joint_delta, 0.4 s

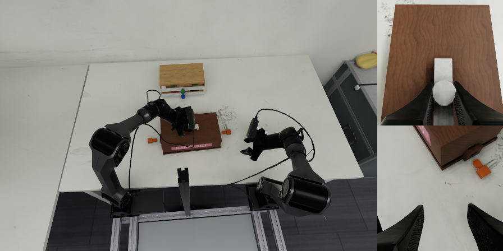R joints -21 65 -27 41 59 -106, 186 -235 107, 25 50 -83, 90 -43 1, 52. L joints -32 104 -69 -40 46 81, 298 5 105, 3 -55 -83, -100 -5 0, 24. Camera -171 18 954, 49 -1 -87, -5 -100 -1

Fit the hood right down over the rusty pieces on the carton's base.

R500500500500500500499 L500508519490476513476
